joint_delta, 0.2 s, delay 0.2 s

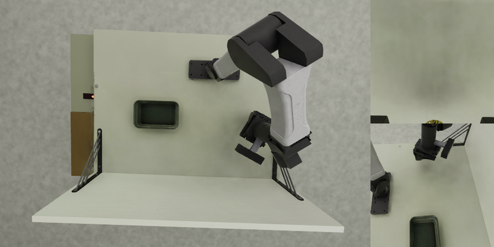R joints 34 93 58 -59 0 61, 171 160 50, -5 -4 -100, -45 -89 6, 30. Camera 154 -112 717, 8 1 -100, -4 100 1

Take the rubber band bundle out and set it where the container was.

R510524492563500494494
